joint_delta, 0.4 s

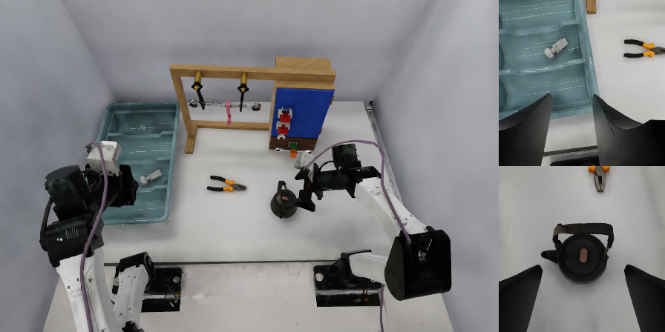R joints 8 70 45 -35 -52 -54, 240 -154 143, 20 82 -54, 97 -23 0, 91. L joints 16 37 64 -59 20 13, 190 312 294, 86 -10 -50, -12 -99 0, 46. Camera -167 10 942, 53 -2 -85, -2 -100 1

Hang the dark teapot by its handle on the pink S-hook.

R555529478597538574501 L500500500500500500501
